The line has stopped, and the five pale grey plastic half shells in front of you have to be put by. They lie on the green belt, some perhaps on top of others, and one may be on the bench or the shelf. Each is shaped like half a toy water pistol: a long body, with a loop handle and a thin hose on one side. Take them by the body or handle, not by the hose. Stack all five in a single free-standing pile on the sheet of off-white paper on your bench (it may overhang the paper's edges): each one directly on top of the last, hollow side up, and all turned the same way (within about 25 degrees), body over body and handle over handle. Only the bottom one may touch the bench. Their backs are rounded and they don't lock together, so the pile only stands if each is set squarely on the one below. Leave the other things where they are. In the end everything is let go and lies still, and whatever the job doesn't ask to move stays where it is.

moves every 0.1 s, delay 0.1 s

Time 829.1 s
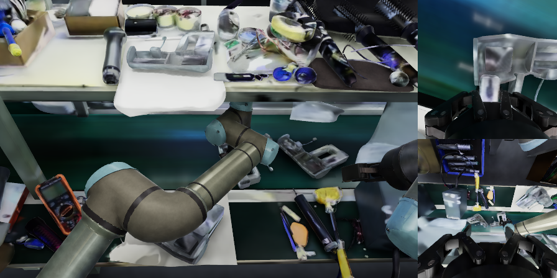C547 R588635349499588548400500497087 L532742434504599490592501539046

L497470477506463488490
L496479464507459487490
L496482444508457493490
L497479436508458499490
L494468434506460508490
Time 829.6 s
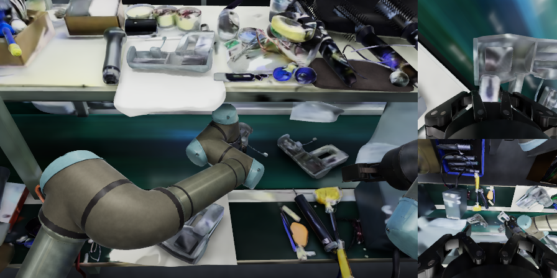C547 R588635349499588548400500497087 L531732419519598507554484582046

L491459439504462513490
L484455441499459511490
L477459439498456506490
L468470440495450498490
L463479441493449494490
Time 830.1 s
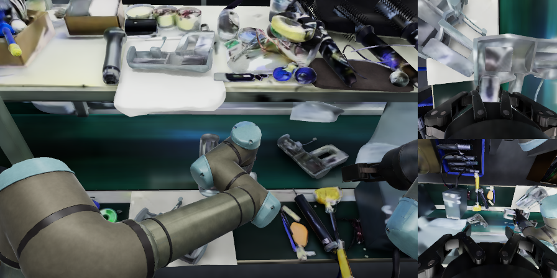C547 R588635349499588548400500497087 L524715390497599514493486599046

L460488446490449491490
L459491450489451491490
L466494461490459493490
L471495467491465494490
L482496480493478496490
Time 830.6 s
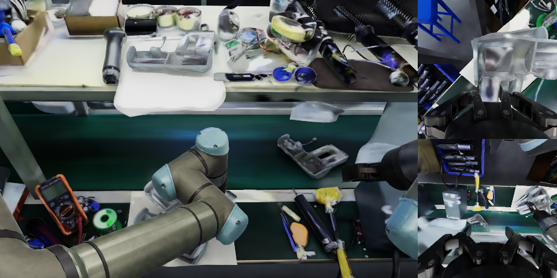C547 R588635349499588548400500497087 L507711367503600498427504568046

L487497486495485498490
L495499494498494499490
L497499497499497500490
hold
hold
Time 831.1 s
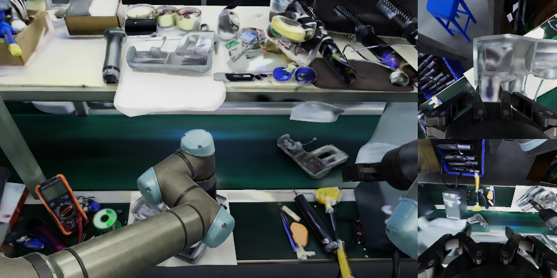C547 R588635349499588548400500497087 L503710363507600493416510553046

hold
hold
L499506500
L499513500500500499490
L499518500
L499518500
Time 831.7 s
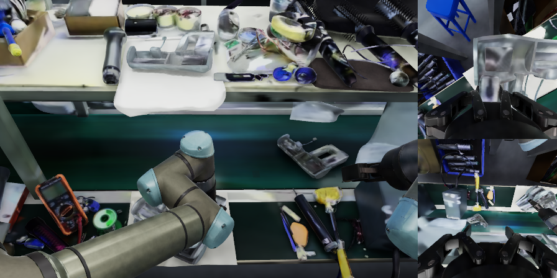C547 R588635349499588548400500497087 L503712363507599493416510553046

L500513500
L500510499
L500504499
L499503499
hold
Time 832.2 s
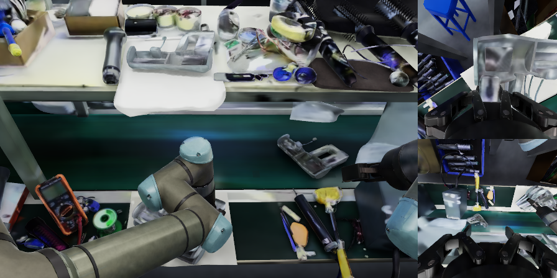C547 R588635349499588548400500497087 L503717363508599493416510553046

hold
L500501500500500500522
L500501500500500500522
L500500500500500500522
L500500499500500500514
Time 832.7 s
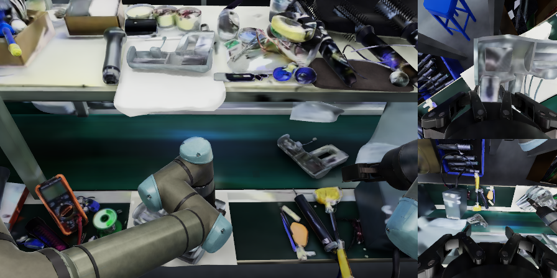C547 R588635349499588548400500497087 L503717363508599493416510553060

L499492500
L499485501
L498469503
L497461504501499500500
L495443508504495501500
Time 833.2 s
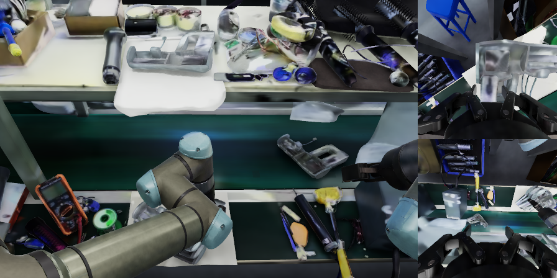C547 R588635349499588548400500497087 L502711363507599493416510553068

L493432511507492502500
L492423513509489502500
L492423513510489502500
L491422514510488501500
L491422514511489501500
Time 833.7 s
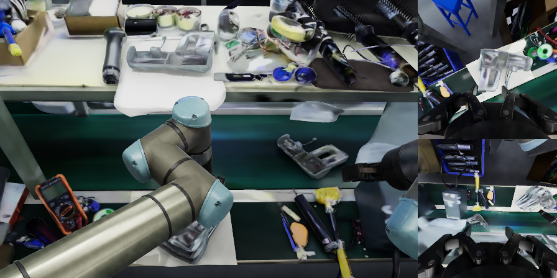C547 R588635349499588548400500497087 L499680368505600505409502541068

L491422514511488501500
L491423513511488501500
L491422516511488500500
L491424518511489500500
L490428528511490499500
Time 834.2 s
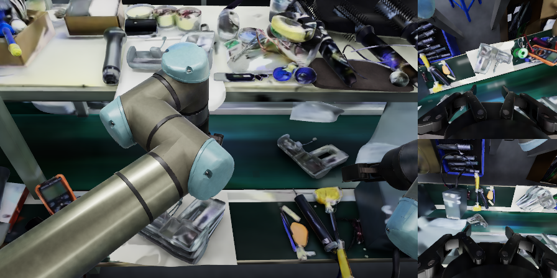C547 R588635349499588548400500497087 L494645375501598522403496524068

L489431536511491499500
L488442550511494498500
L488449558511496498500
L488463567510498498500
L489470571510499498500
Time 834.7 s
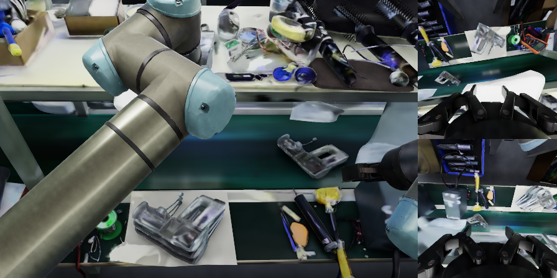C547 R588635349499588548400500497087 L490618395500592538401495512068

L489480575509500498500
L489484576509501498500
L489490576509501498500
L489494574509501497500
L491500564507500497500
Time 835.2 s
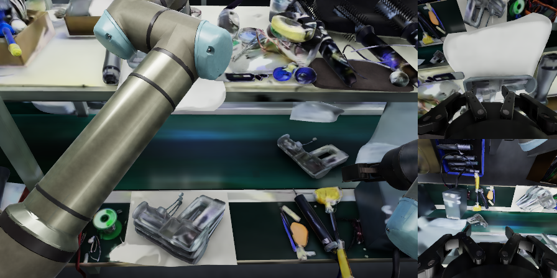C547 R588635349499588548400500497087 L485609429504586551401497512068

L492503554506500497500
L495504535504500498500
L496503524503500498500
L499502510
L499501505
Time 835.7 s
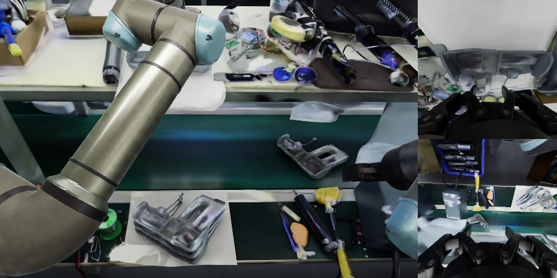C547 R588635349499588548400500497087 L482611448507581558401500512068

L500499500
hold
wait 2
L501504503500500500474
L502508507500500501474
L503517514500500501475
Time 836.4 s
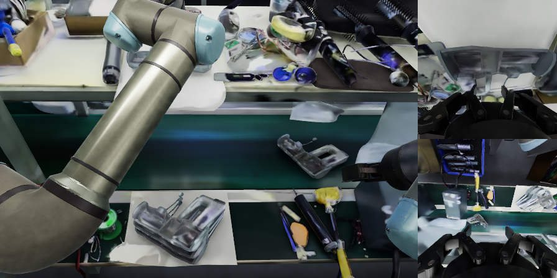C547 R588635349499588548400500497087 L482611449507581558401500512058

L503524518500500501492
L502523517
L502521514
L501514510
L501511507
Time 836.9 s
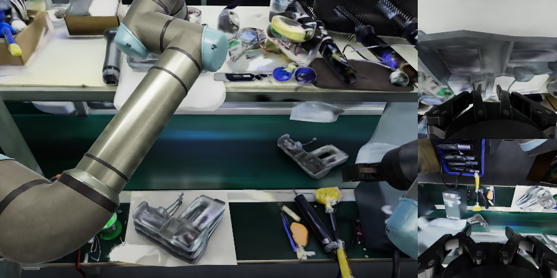C547 R588635349499588548400500497087 L484620456506581558401499512042

L500506503
L500503501
hold
hold
hold
L500500501500500500460
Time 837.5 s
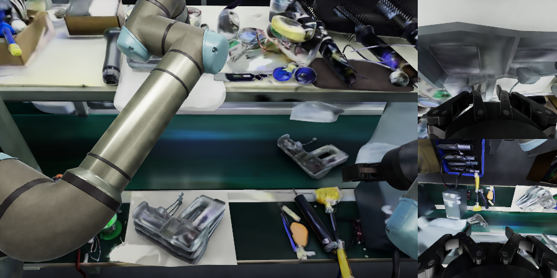C547 R588635349499588548400500497087 L484622457506581558401499512042

L500500501500500500460
L500499500500500500461
L500499500500500500477
L500493499500500499481
L500487498500500499481
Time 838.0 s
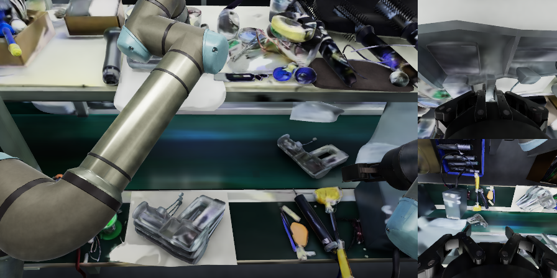C547 R588635349499588548400500497087 L484622457506581558401499512020

L506483482501500498481
L512483466501499497490
L518486443501499496490
L517487433501500495490
L513492425502503497490
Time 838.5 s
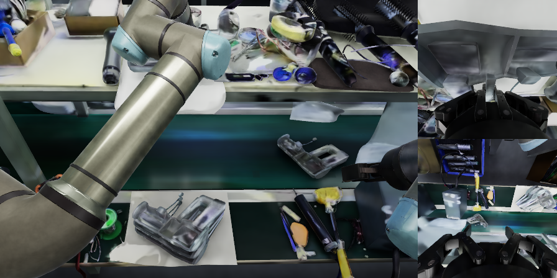C547 R588635349499588548400500497087 L488616443509581558401503511020

L508494425502505498490
L504496424502507500490
L503496424502507500490
L503497424502508500490
L503499424502508500490
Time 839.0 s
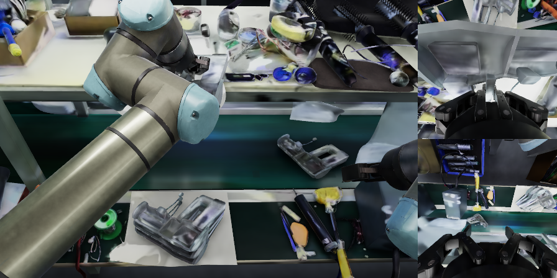C547 R588635349499588548400500497087 L491614408516579559402505520020

L504503425502509501490
L504507425502508501490
L505522434500508501490
L504534443498507500490
L503555464496507500490
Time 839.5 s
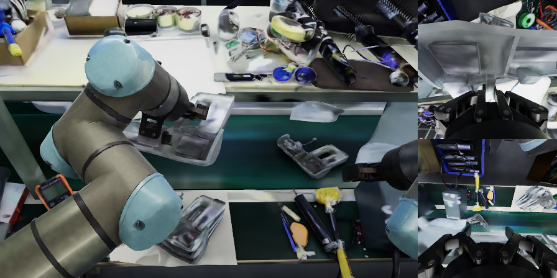C547 R588635349499588548400500497087 L492620376523579557406503533020

L501565478495506500490
L500574495494506500490
L499574501494505500490
L499575508493504500490
L499575510493504500490
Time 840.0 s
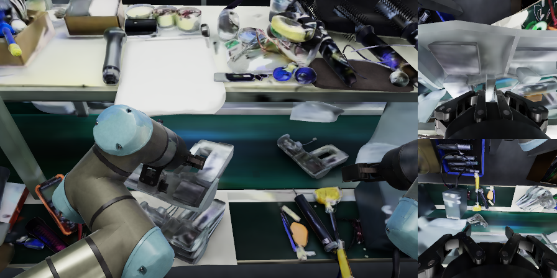C547 R588635349499588548400500497087 L493651369527583548409506541020

L499574512493503500490
L499574513494504500490
L499573513494503500490
L499571513493504500490
L499560510494503500490
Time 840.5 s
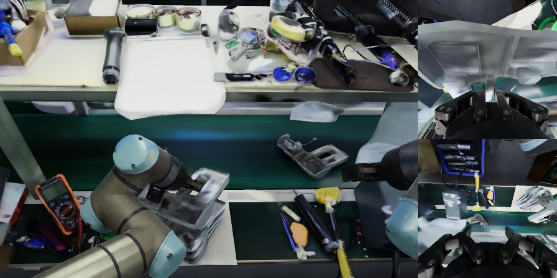C547 R588635349499588548400500497087 L492684374530588537412511546020

L499551509495503500490
L500533506
L500523504
L500509501
L499505501
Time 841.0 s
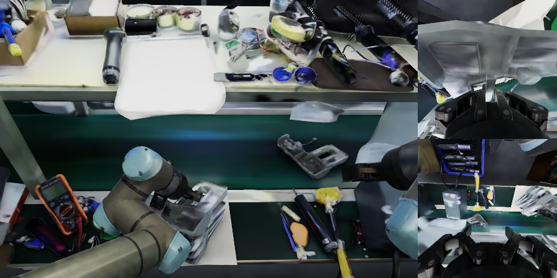C547 R588635349499588548400500497087 L492703377531590532413513548020

L500500500
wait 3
L501506500498500499490
L501513499497500498490
L500518499
L500517500
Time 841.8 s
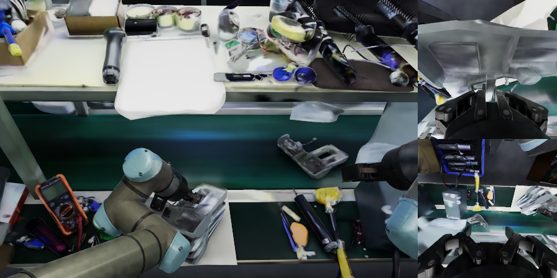C547 R588635349499588548400500497087 L492706377532590529413515547020

L499513500
L499509500
L499504500
L500502500
hold
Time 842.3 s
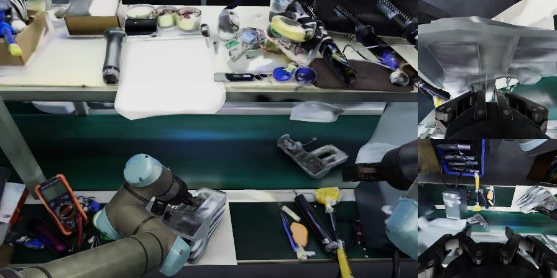C547 R588635349499588548400500497087 L492710377533590529413516547020

hold
R501505505500502500460 L500501501500500501522
R503510510500503499460 L500501501500500501522
R506525524500507498460 L500501500500500500522
R509535533500510498469 L500500500500500500512
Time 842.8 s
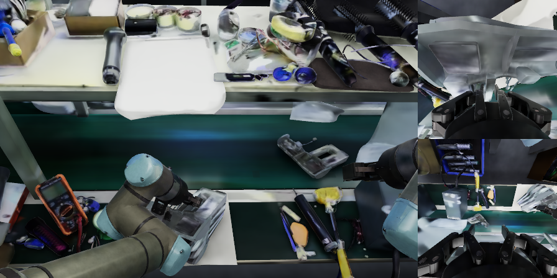C547 R589637352501588548400501500063 L492711377532590529413515547035

R510546545501514498486 L497493497
R512550549501515497494 L494486496
R512553552502516497500 L490471494
R512553551502515497500 L486464493501501501500
R512553551503515497500 L471451494502503504500
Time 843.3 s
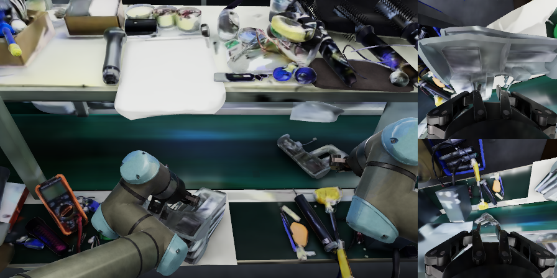C547 R594658372516586548403505522041 L490705375531590529413515547042

R512554552503515497500 L459445495503505507500
R512554552504516497500 L444449487502502508500
R512553552505515497500 L439459476501499507500
R512553551506515496500 L434467468501497507500
R512552552506515497500 L433467468501498507500
